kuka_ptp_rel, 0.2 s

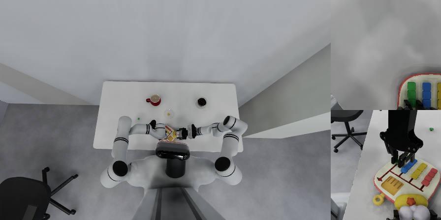R joints 56 89 -32 67 58 39 -172, 235 -86 26, 3 70 -71, 100 -4 0, 52. L joints -64 -110 158 82 123 68 40, 223 45 31, 0 -3 -100, 73 -68 2, 12. Camera 46 22 1264, 30 -1 -95, -3 -100 0

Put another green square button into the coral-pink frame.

R: GRIP(46.4)
L: PTP_REL {A1 0.25, A2 0.13, A3 -0.15, A4 0.10, A5 -0.03, A6 -0.13, A7 0.33}
L: GRIP(24.5)
